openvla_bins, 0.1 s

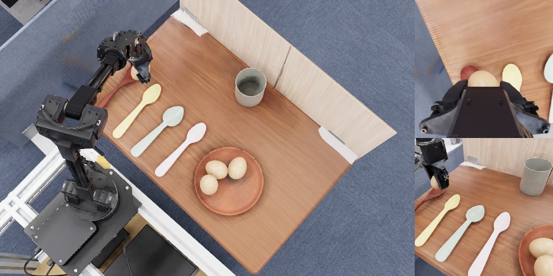R -156 -155 1235, 1 25 97, 51 83 -22, 41. Camera 1210, -2 -25 -97

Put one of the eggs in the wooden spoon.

126 127 131 127 129 132 172
